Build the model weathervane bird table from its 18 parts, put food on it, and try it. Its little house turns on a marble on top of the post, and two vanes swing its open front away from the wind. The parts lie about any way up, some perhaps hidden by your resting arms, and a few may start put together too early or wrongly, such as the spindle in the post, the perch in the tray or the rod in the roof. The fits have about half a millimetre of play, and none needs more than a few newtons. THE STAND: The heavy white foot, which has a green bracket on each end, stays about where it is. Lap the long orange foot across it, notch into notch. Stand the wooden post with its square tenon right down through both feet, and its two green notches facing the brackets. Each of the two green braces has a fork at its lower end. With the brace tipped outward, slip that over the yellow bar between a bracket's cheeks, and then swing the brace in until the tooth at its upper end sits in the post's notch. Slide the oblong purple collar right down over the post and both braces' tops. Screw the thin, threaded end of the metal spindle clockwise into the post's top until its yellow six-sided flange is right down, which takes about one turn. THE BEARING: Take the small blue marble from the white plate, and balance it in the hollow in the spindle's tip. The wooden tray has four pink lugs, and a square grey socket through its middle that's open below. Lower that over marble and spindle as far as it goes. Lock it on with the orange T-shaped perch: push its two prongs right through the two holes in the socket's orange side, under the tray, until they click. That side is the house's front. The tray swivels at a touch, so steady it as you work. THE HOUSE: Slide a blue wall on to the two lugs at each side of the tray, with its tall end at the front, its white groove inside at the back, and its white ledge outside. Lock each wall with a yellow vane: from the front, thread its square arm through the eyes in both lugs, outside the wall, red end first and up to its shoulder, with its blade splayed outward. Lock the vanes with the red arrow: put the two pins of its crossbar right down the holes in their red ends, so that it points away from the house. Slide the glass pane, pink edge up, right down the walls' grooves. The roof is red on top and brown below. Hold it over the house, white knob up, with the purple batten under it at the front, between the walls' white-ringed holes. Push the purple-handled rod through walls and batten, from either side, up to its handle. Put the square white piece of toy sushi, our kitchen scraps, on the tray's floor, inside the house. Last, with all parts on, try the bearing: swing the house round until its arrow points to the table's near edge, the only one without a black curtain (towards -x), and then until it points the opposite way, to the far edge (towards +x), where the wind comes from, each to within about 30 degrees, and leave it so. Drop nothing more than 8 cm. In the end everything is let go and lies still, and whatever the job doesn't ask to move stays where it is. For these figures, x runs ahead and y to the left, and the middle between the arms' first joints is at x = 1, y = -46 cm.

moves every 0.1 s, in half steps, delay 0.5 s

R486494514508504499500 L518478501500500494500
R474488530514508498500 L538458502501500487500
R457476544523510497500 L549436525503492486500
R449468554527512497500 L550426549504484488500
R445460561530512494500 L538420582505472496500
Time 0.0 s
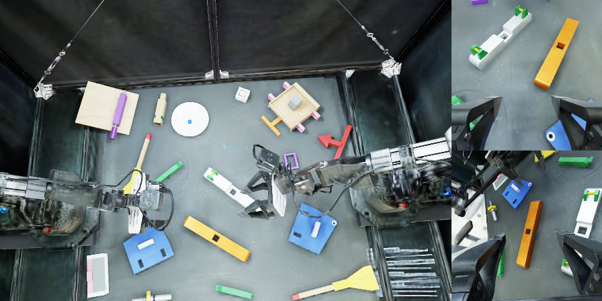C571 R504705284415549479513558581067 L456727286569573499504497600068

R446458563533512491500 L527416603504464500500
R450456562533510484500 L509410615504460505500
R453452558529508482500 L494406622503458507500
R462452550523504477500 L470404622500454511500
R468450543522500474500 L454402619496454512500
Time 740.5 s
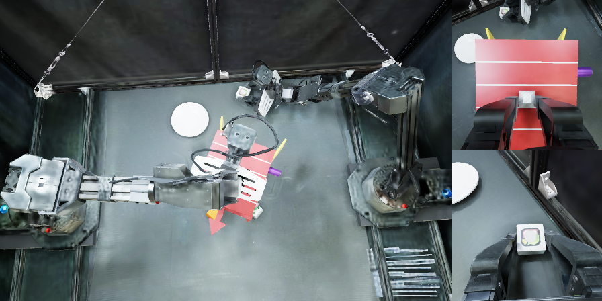C571 R507741382419549533538500593036 L500683299518589543407501537020

R503504497
R503502497
R501504497
R501504497
R503504497
R504504498
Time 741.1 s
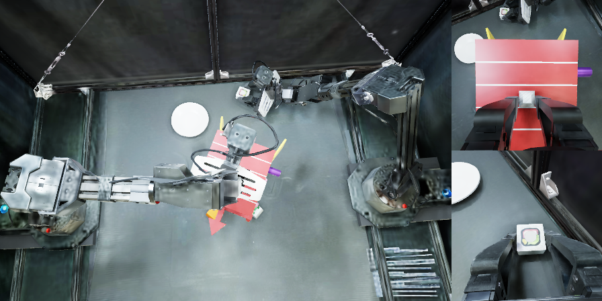C571 R507741382419549532537501593036 L500683299518589543407501537020

R503504497
R503504497
R503504497
R503504497
hold
R501504497
hold
R501504497
hold
R501504497
R501504497
hold
R502504499
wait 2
R501486497
R502472499
R500444494503496503490
R498422490508490508490
R493404468515470522490
R495402446522452532490
R498406427522438537490
R503406419522430537490
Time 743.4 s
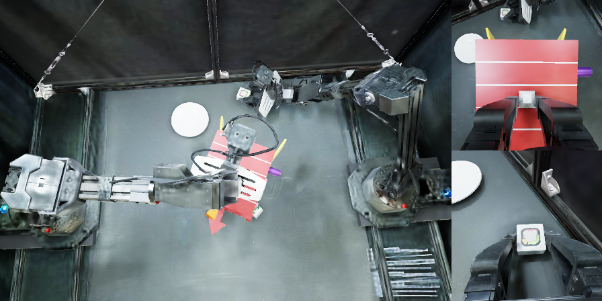C571 R508740380420551530536502593036 L500683299518589543407501537020

R506408409519424531490
R505408407517422525490
R504406410517420515490
R506406409518418508490
R507408406519418499490
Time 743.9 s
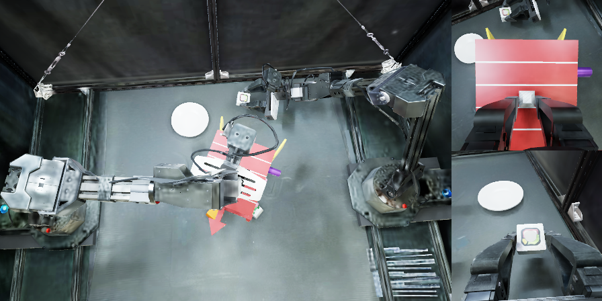C571 R507725365406533501500497600036 L500683299518589543407501537020

R505410401520418492490
R503412403521424483490
R504414405521430478490
R502424415522440476490
R501432419522450476490
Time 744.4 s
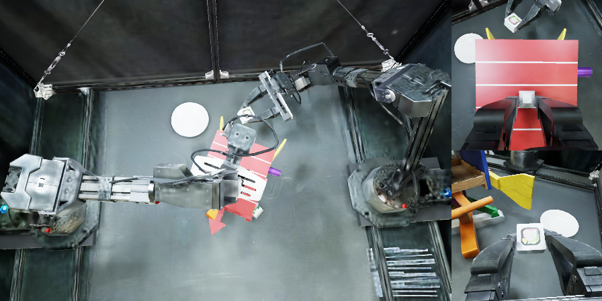C571 R509710344420527447443490581036 L500683299518589543407501537020

R491458430518468486490
R481478439512484497490
R480490452506494504490
R480492463505498507490
R485490474503500507490
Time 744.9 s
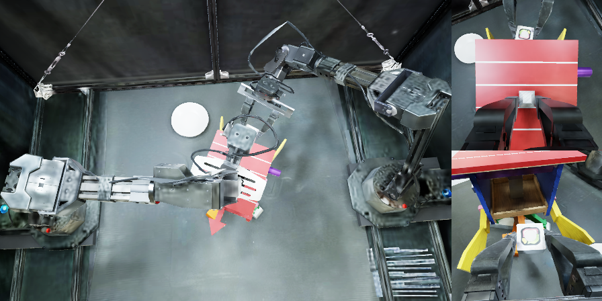C571 R510698324464548420409502542036 L500683299518589543407501537020

R488484481501500508490
R492482490500500506490
R493480494501500508490
R494476496501500508490
R494478496501500508490
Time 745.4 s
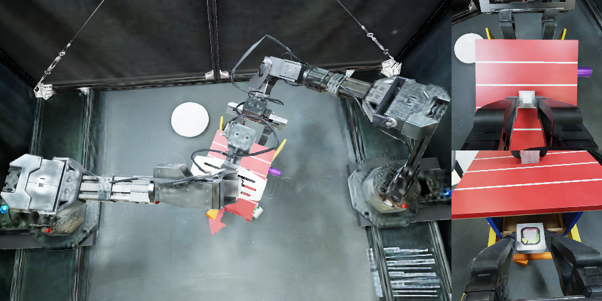C571 R508700314472553420406504535036 L500683299518589543407501537020

R494476496501500508490
R494474496501500508490
R494476496501500508490
R494476496501500508490
R495476498501500508490
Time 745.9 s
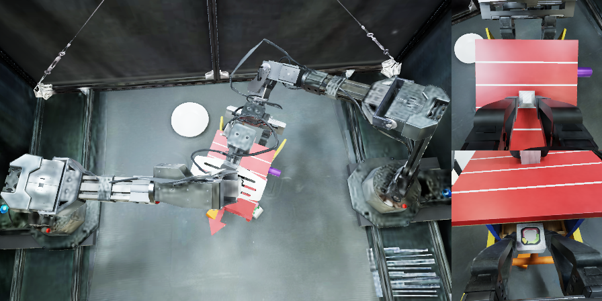C571 R507700313472553420407504535036 L500683299518589543407501537020

R494476496501500508490
R494476496500500506490
R494476496500500506490
R494478496501500508490
R495478498499500509490
R495478498499500507490
R495476498501500508490
R495478498501498508490
R495476498501500508490
R495478498501500508490
R495476498501500508490
R495478498501500508490
R493476499501500508490
R493476499501500508490
R493476499501500508490
R493476499501500508490
R493476494501500508490
R489478489501500508490
R486478482502498510490
R485480474500498511490
R483478475500500511490
R482478473500500511490
R484476476502500510490
R484478476502500510490
R486478482500500511490
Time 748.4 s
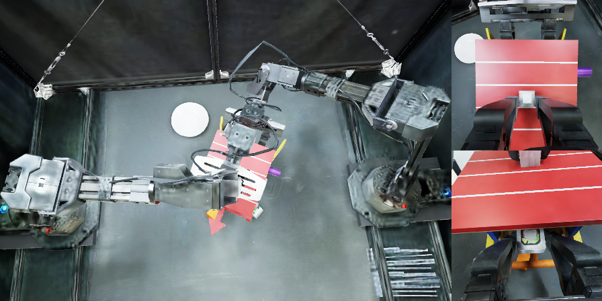C571 R506701310472553420406504535036 L500683299518589543407501537020

R487476484500500511490
R489478489499500509490
R492476492501500508490
R493476494501498508490
R493476494501500508490
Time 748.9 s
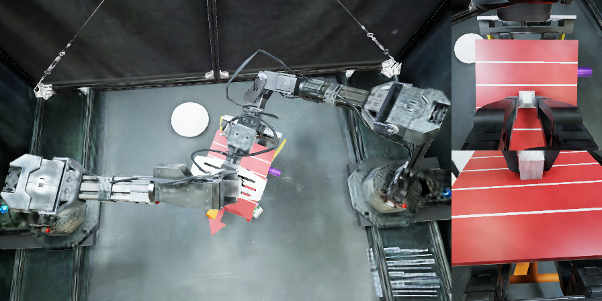C571 R504701306471553420406502535036 L500683299518589543407501537020

R494474496501498508490
R495476498501500508490
R495476498501500508490
R495476498501500508490
R495476498501500508490
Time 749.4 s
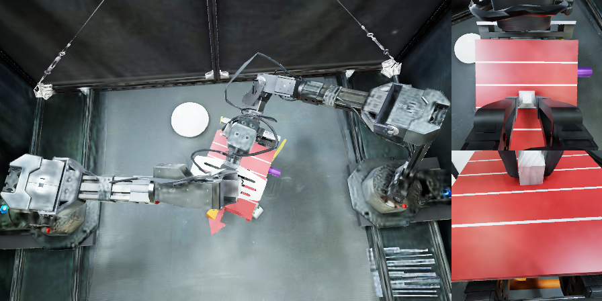C571 R503701305471553420406502535036 L500683299518589543407501537020

R495476498501500508490
R495476498499500509490
R493476499499500509490
R493476499501500508490
R495476498501500508490
R493476499501500508490
R495476498501498508490
R495476498501498508490
R495476498501498508490
R493478499501500508490
R493476499501500508490
R493476499501500508490
R495476498501498508490
R493476499501498508490
R493476499501500508490
R493476499501500508490
R493476499501500508490
R493476499501500508490
R492478497501500508490
R492480497501500508490
R492484497501500508490
R494488496501498508490
R494488496499498509490
R494490496499498509490
R494492496499500507490
R492494497500500506490
R493496499
R493496499
R493496499
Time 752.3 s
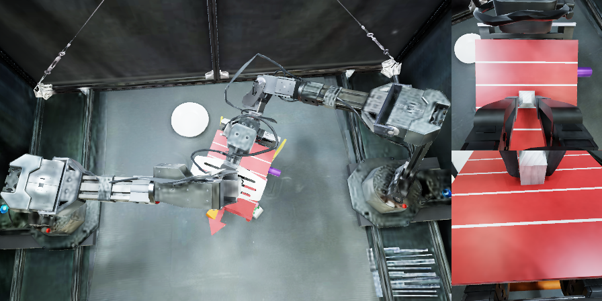C571 R503702304471553420406501535036 L500683299518589543407501537020

R493496499
R493498499
R492498497
R492496497
R492496497
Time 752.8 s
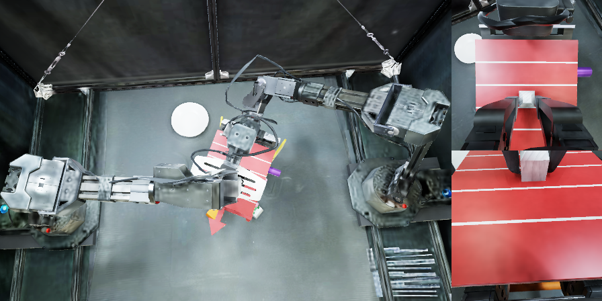C571 R503703304470553421406500535036 L500683299518589543407501537020

R493498499
R492498497
R493498499
R495502498
R500500500500500500490
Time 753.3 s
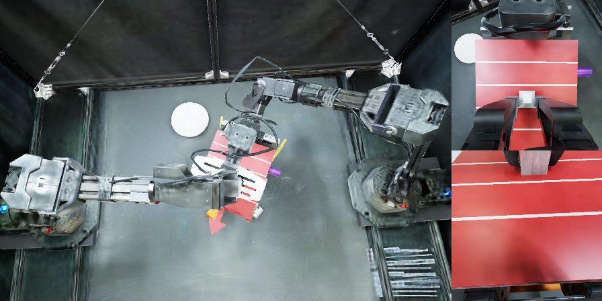C571 R503704304470553421406500535036 L500683299518589543407501537020

hold
R500498500
R498494501
R498494501
R499492503
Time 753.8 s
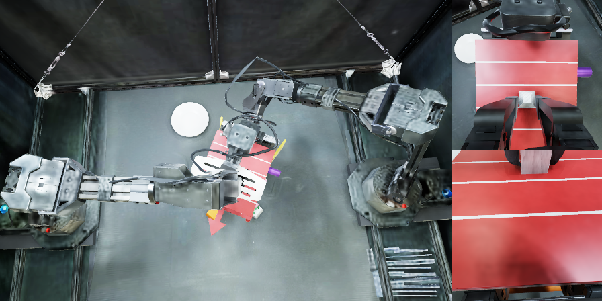C571 R503705304470553420406499535036 L500683299518589543407501537020

R499490503
R497488503
R497488503
R495484504
R495486504
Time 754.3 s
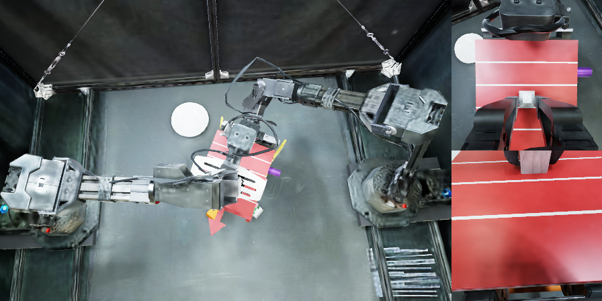C571 R503705304470553420406500535036 L500683299518589543407501537020

R497486503
R495486504
R494486502
R493482505502500506516
R495480504502500506516
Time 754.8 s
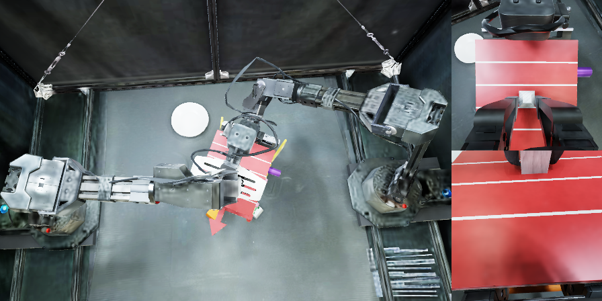C571 R503705304471553420406501535036 L500683299518589542407501537020

R495480504502500506514
R493480503500500506500
R492476501500500506500
R492478501500500506500
R492478501500500506500
R492478501500500506500
R491478504500500506500
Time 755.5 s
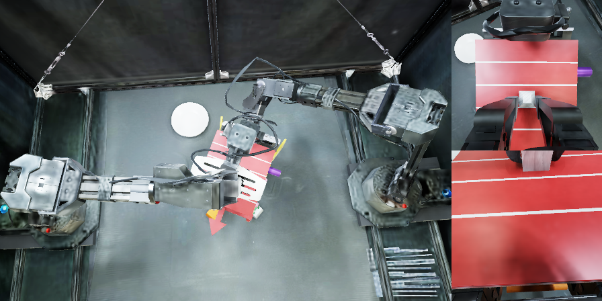C571 R504705304472554421406502535051 L500683299518589542407501537020

R490478502501500508500
R491478504501500508500
R491478504501500508500
R490480502501500508500
R490478502501500508500
R491478504501500508500
R491480504501500508500
R491478504501500508500
R491478504501500508500
R490478502501500508500
R491480504501500508500
R491478504501500508500
R491480504501500508500
R491478504501500508500
R491476504501500508500
R490478502501500508500
R490478502501500508500
R491478504501500508500
R495468515501500508500
R498458527501502508500
R506442545501502508500
R513428564501502508500
R523418581500506506500
R529414592501508502500
R536432587496524484500
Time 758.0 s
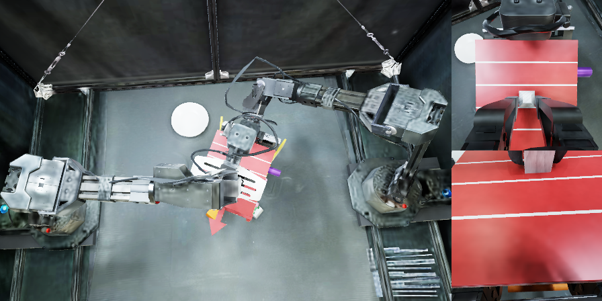C571 R505704304473553420406503534051 L500683299518589543407501537020

R539454575489538468500
R538472560487546462500
R536480550483548459500
R537486543481550460500
R536488541481550460500
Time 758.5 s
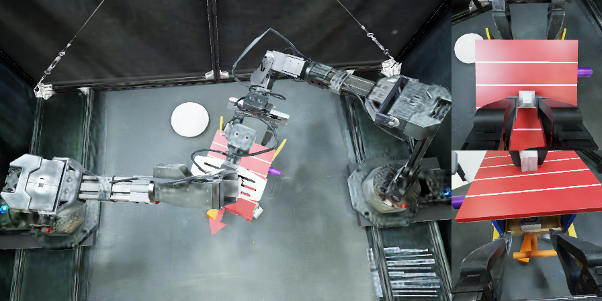C571 R511693320471553420409511540051 L500683299518589543407501537020

R537488543481550460500
R535490544480550461500
R535490544478548463500
R535490542478548463500
R531490539481544469500
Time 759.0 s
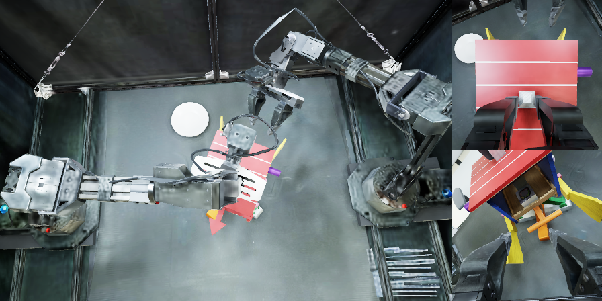C571 R519693330463554425441549564051 L500683299518589543407501537020

R528490536484540472500
R524488531486534477500
R520488527489528483500
R516486524493522488500
R512486519494518492500
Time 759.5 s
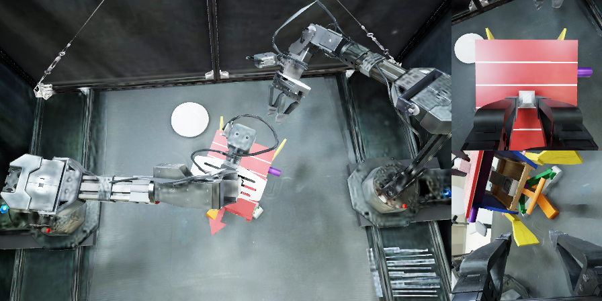C571 R527694338455555430489575566051 L500683299518589543407501537020

R509486516499512498500
R505484511501508502500
R502484510502506504500
R499482509504504505500
R499482507505502507500
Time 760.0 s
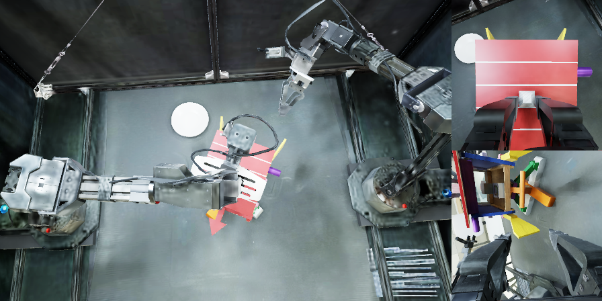C571 R532695343451556433517581556051 L500683299518589543407501537020

R499482507505502507500
R499482507505502507500
R499482507505502507500
R499484507505502507500
R499482507505502507500
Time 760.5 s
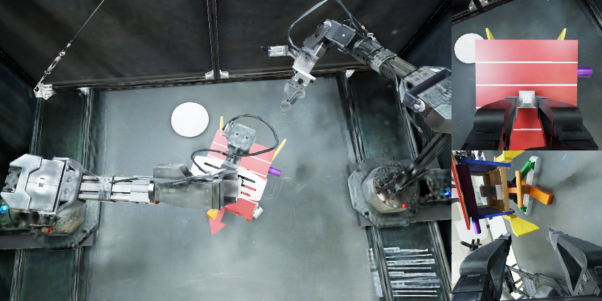C571 R533696343451556434520582554051 L500683299518589543407501537020

R499482507505502507500
R499482507505502507500
R499482507505502507500
R497482508505500507500
R499484507505502507500
R499484507505502507500
R499484507505502507500
R497482508505500507500
R499482507505500507500
R498484505503500507500
R498484505505500507500
R496484506504500505500
R496486506504500505500
R497488508504500505500
R497486508505500507500
R497488508504500505500
R497488508504500505500
R499486507504500505500 L500500500501494497490
R496486506505500507500 L499500503504490498490
R496488506502500506500 L500502500506482498490
R496486506504500505500 L500502500508478499490
R496486506504500505500 L503504501506476500490
R497488508504502505500 L503502501504474500490
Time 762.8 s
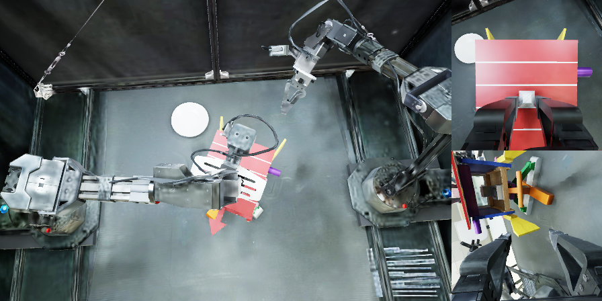C571 R533695343450556434520581554051 L500683299518589543407501536020

R497488508504502505500 L503502501503478501490
R497488508504500505500 L503502501503482501490
R498486505502500506500 L503502503502488499490
R496486506502500506500 L503502501502494499490
R497488508504500505500 L503502501
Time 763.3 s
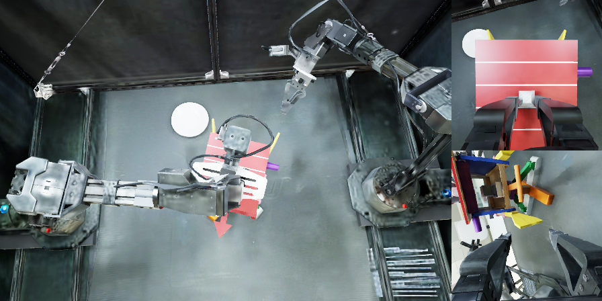C571 R533695343450556434520581554051 L499683299511587547402502520020

R497486508504500505500 L503502503
R497486508504500505500 L503502503
R497486508504500505500
R497488508504502505500
R497486508505500507500 L503500503
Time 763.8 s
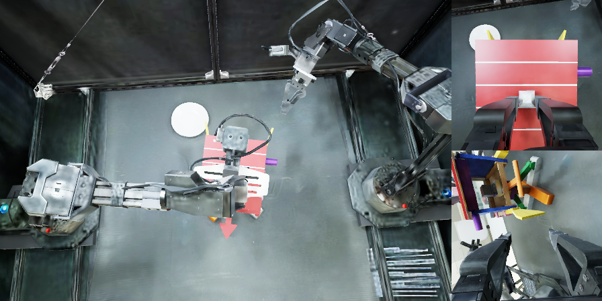C571 R533695343450556434520582554051 L499683299508587548401502513020

R497488508504500505500
R497488508504500505500
R497488508504500505500
R497486508504500505500
R496486506504500505500
R497488508504502505500
R497488508504500505500
R497488508504500505500
R496486506504500505500
R497486508502500506500
R497486508502500506500
R497486508504500505500
R497488510504502505500
R497488508504502505500
R497488508504502505500
R497488508504500505500
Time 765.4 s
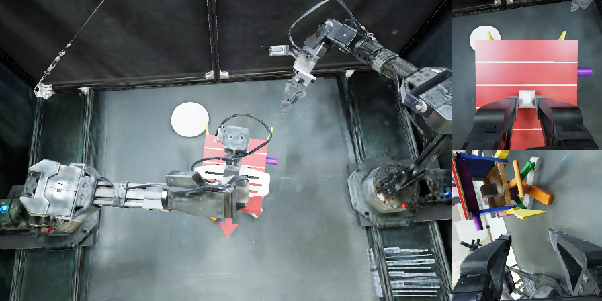C571 R533695343450556434520582554051 L500683299507587549401502512020

R496486506504500505500
R498488505502500506500 L499502498
R497488508504500505500 L499504498
R497486508504500505500 L500504500
R496486506505500507500 L498506501
R497488508504500505500 L498506501501500502514
R497488508504500505500 L496506500501500502510
R497488508504500505500 L496508500499500503508
R496486506505500507500 L497510497
R496486506504500505500 L497508497
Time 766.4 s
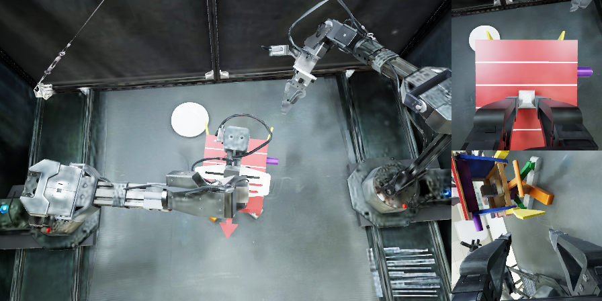C571 R533695343450556434520581554051 L500683299508587549401502512020

R496486506502500506500 L496508495
R496488506502500506500 L497508497
R497486508504500505500 L496510495
R497486508504500505500 L497510497
R497488508504502505500 L496508495
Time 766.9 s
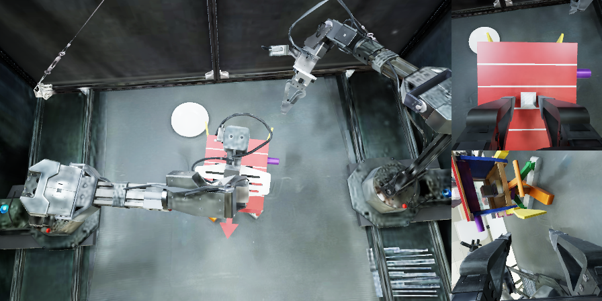C571 R533695343450556434520581554051 L500683300508586550401503512029

R497486508504500505500 L497510497
R497488508504502505500 L496508495
R497488508504500505500 L497510497
R497488508504500505500 L497510497
R497488508504500505500 L497510497
R497486508502500506500 L496508495
R497488508504500505500 L497508497
R497488508504500505500 L497508497
R497488508504502505500 L497508497
R497486508505502507500 L497508497
R497488508504500505500 L497508499
R498488505504500505500 L497508497
R497488508504500505500 L496508500
R496488506502500506500 L497508497
R498488505502500506500 L497508497
R497488508504500505500 L497508497
R496488506504500505500 L496506500
R496488506502500506500 L497506499
R497488508502500506500 L497506499
R497488508504500505500 L498504501
R496488506504500505500 L498504501
R497488508504500505500 L498504501501500502471
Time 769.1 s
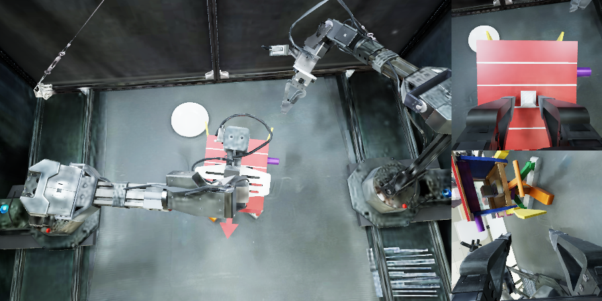C571 R533695343450556434520581554051 L500684299508587549401502512029

R497488508504500505500 L497504499501500502471
R497488508504502505500 L498504501501500502481
R497488508504500505500 L498504501501500502481
R497488508504500505500 L498504501501500502482
R496488506504500505500 L498504501501510502490
R496488506504500505500 L500504500501518502490
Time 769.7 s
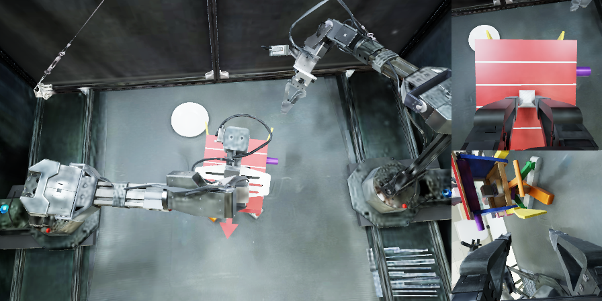C571 R533695343450556434520582554051 L500684299508587549401502512020

R496488506504500505500 L498502501500526500490
R496488506502500506500 L498504501501530502490
R497488508504500505500 L500502500500534500490
R496488506504500505500 L500502500498538501490
R497488508504500505500 L500502500498542501490
R496488506504500505500 L498504501500544500490
R497488508504500505500 L499504498500548500490
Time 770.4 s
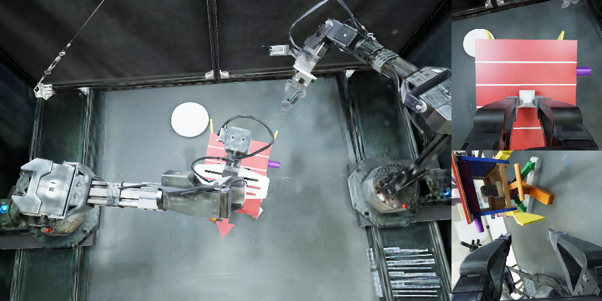C571 R533695343450556434520581554051 L500684299515586548403502526020

R496488506502500506500 L499502498500550500490
R496486506505500507500 L500504500498554501490
R496488506504500505500 L500504500498556501490
R497488508504502505500 L500504500498558501490
R497488508504500505500 L499504498497558499490
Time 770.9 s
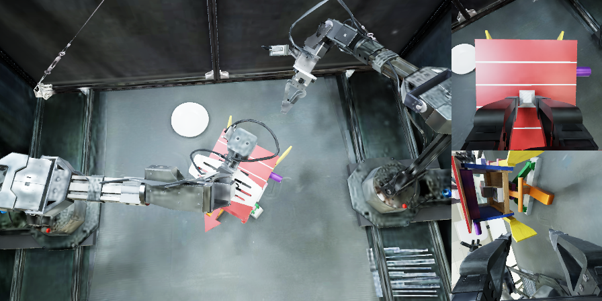C571 R533695343450556434520581554051 L501684298529586541417501556020

R496488506502500506500 L501504497497560499490
R496488506502500506500 L501502497497562499490
R497488508502500506500 L501504497497562499490
R496488506504500505500 L501502497497562499490
R496488506504500505500 L501502497497562499490
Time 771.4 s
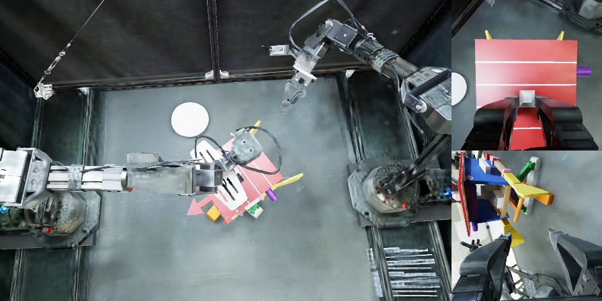C571 R533695343450556434520581554051 L501684298544587524451501587020

R497488508504500505500 L500502496497564499490
R497488508504500505500 L500502496496564500490
R497488508504500505500 L502502495496562500490
R497488508504500505500 L505502496496560500490
R497488508504500505500 L506502498496560500490
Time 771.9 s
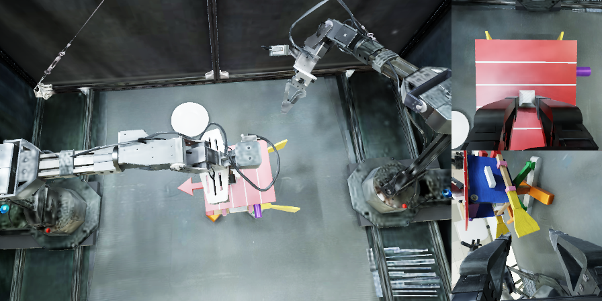C571 R533695343450556434520582554051 L501684298549587500500500600020

R497488508504500505500 L503502497496558502490
R497488508504500505500 L503502497494556502490
R497488508502500506500 L503500497496554500490
R497488508504500505500 L503502497496554500490
R496488506504500505500 L503500497496550500490
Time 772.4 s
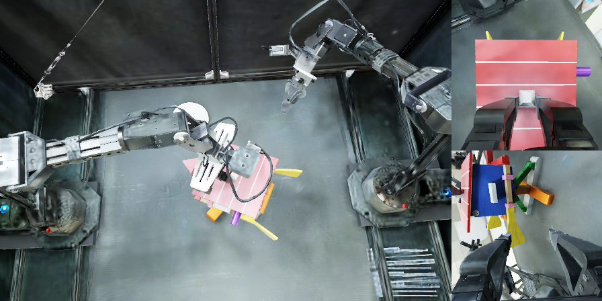C571 R533695343450556434520582554051 L500683297543587476549499587020

R497488508504502505500 L502502495496548502490
R497488508504500505500 L502500495496544500490
R496488506504500505500 L503500492496542500490
R496488506504500505500 L503500497496538500490
R497488508504500505500 L503500492496536500490
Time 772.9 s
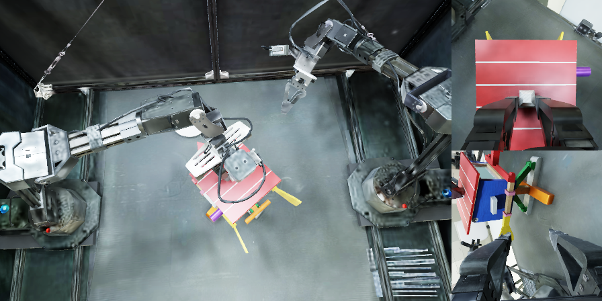C571 R533695343450556434520582554051 L500684297528588461581500559020

R496488506504500505500 L502500495496530500490
R497488508504500505500 L501500493496528500490
R497488508504500505500 L503498492496518500490
R496488506502500506500 L503500492496510500490
R497488508504500505500 L504500494
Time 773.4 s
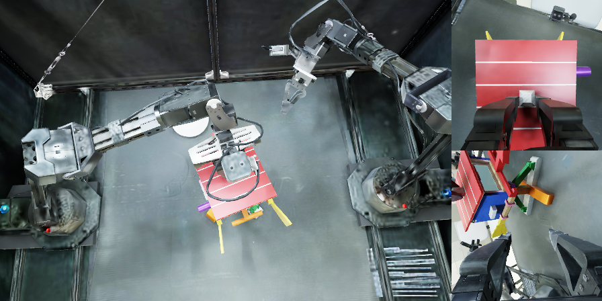C571 R533695343450556434520581554051 L500684297514588454595501531020

R497488508504500505500 L504500494
R496488506504500505500 L503498492
R496488506504500505500 L501500493
R497488508504500505500 L501500493
R498488505504500505500 L504500494
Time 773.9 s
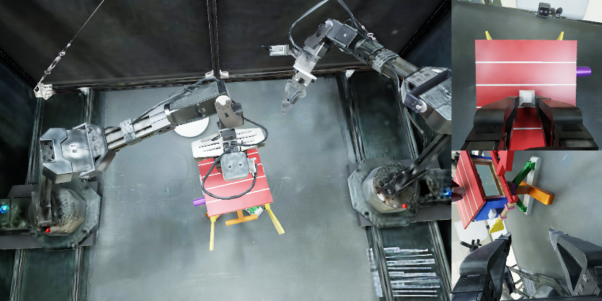C571 R533695343450556434520581554051 L500684298508588453598502520020

R496488506504500505500 L503500492
R497488508502500506500 L501500493
R497488508504500505500 L503500492
R496488506504500505500 L504500494
R496488506504500505500 L504500494
R497488508504500505500 L503500492
R497488508504500505500 L503500492
R496488506504500505500 L501500493
R497488508504500505500 L501502493
R497488508504500505500 L501500493
R497486508504500505500 L501498493
R497488508504500505500 L501502493
R496488506504500505500 L501498493
R497488508504500505500 L501498493
R496488506504500505500 L501500493
R496488506504500505500 L501502493
R497488508504500505500 L502500495
R497486508505500507500 L501498493496502500531
R497488508504500505500 L501498493496500500531
R497488508504500505500 L503500492497500499525
R497488508504500505500 L503498497497500499506
R497488508504500505500 L501500493
R496488506504500505500 L500500496
R496488506504500505500 L502498495
R498490505 L502498495
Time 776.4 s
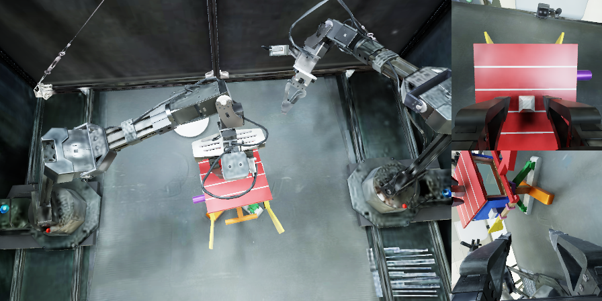C571 R533695343450556434520581554051 L500684297508587452598502520049

R498490505 L500498496
R497490503 L500500496
R497492503 L501498493
R497492503 L501498493
R497494503 L501500493
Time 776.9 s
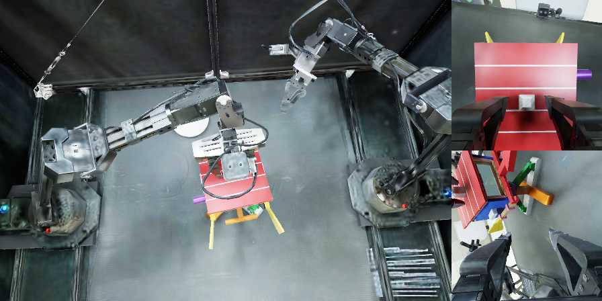C571 R533694344450557435520581555051 L500684297508587452598502520050

R497494503 L500498496
R499492503 L500498496
R497492503 L502498495
R497492503 L500500496
R497492503 L500498496
R499492503 L502500495
R499492503
R497494503 L502500495
R499494503
R498494501
R499496503
R499496503 L500500496
R498494501
R498496501
R499496503
R498494501
R499496503
R499494503
R499496503
